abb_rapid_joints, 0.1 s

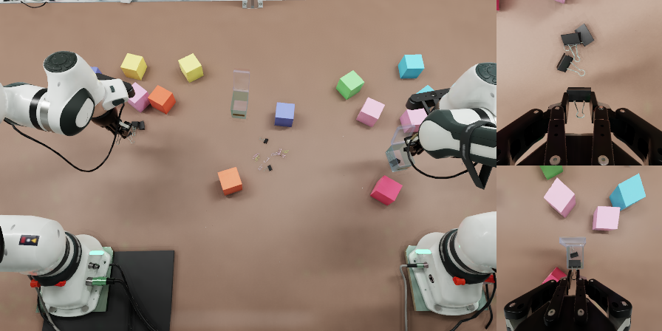R joints 0 -28 15 -172 12 141 -7, 287 -462 130, -4 -1 -100, 18 -98 0, 15. L joints -3 -5 -13 -159 -1 155 7, 373 428 90, 0 0 -100, -37 -93 0, 29. Camera -95 17 1036, 35 1 -94, 0 -100 -1
T_ROB_R: MoveAbsJ [0.1,-28.3,15.4,-171.7,12.5,141.3,-6.5], vmax, fine, tool0;
T_ROB_R: g_MoveTo 14.5;
T_ROB_L: MoveAbsJ [-2.6,-4.6,-13.3,-158.8,-1.2,154.6,6.9], vmax, fine, tool0;
T_ROB_L: g_MoveTo 29.2;

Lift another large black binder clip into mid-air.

T_ROB_R: MoveAbsJ [-0.1,-27.0,15.6,-170.9,12.5,141.2,-6.6], vmax, fine, tool0;
T_ROB_R: g_MoveTo 0.0;
T_ROB_L: MoveAbsJ [-2.0,-7.2,-13.9,-160.2,-2.7,153.4,8.9], vmax, fine, tool0;
T_ROB_L: g_MoveTo 0.4;
